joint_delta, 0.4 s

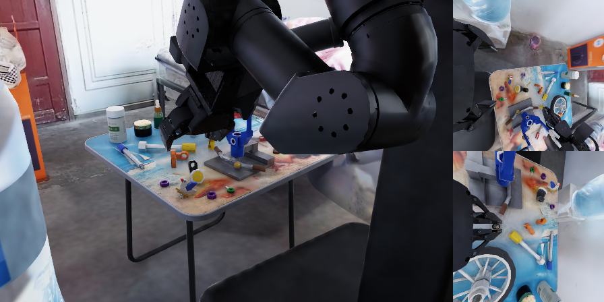R joints -39 -17 64 -62 0 23 52, 468 -13 45, 0 50 -87, 100 0 0, 12. L joints 41 11 4 -156 12 83 0, 247 224 151, 54 -9 -84, -17 -99 -1, 105. Camera -349 657 461, 69 -61 -40, -66 -75 0

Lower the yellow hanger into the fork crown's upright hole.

R494502514512487492492488
